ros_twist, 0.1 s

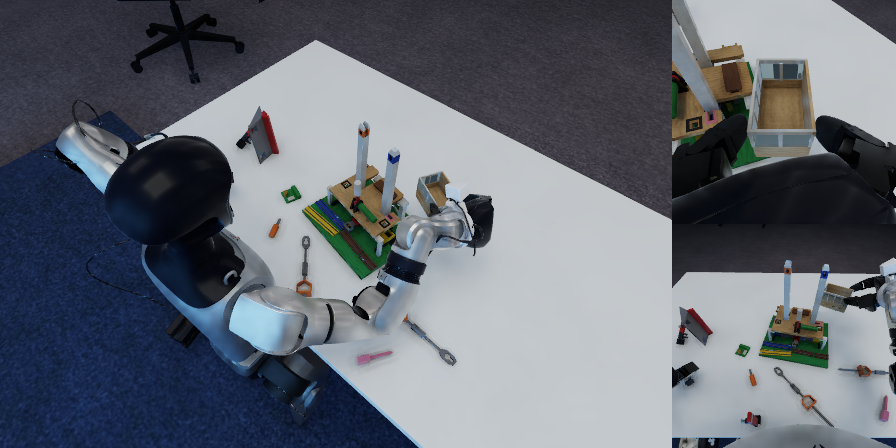R 424 -182 151, 44 74 -52, 87 -49 3, 53, tips -15 51 131, -17 114 128, -49 43 59. L 200 300 46, 45 16 -88, 54 -83 13, 17, tips 6 69 125, 7 94 131, 46 40 57. Camera -106 -358 794, 43 39 -81, 67 -74 0

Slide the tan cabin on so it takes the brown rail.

right_twist: {linear: {x: -0.047, y: 0.022, z: -0.021}, angular: {x: 0.01, y: 0.02, z: 0.45}}
right_gripper: {position: 0.009}
right_thumb: {thumb_x: 0.000, thumb_y: 0.000, thumb_z: 0.000}
right_index: {index_x: 0.000, index_y: 0.000, index_z: 0.000}
right_middle: {middle_x: 0.000, middle_y: 0.000, middle_z: 0.000}
left_twist: {linear: {x: 0.000, y: 0.000, z: 0.000}, angular: {x: 0.00, y: 0.00, z: 0.00}}
left_gripper: {position: 0.023}
left_thumb: {thumb_x: 0.000, thumb_y: 0.000, thumb_z: 0.000}
left_index: {index_x: 0.000, index_y: 0.000, index_z: 0.000}
left_middle: {middle_x: 0.000, middle_y: 0.000, middle_z: 0.000}
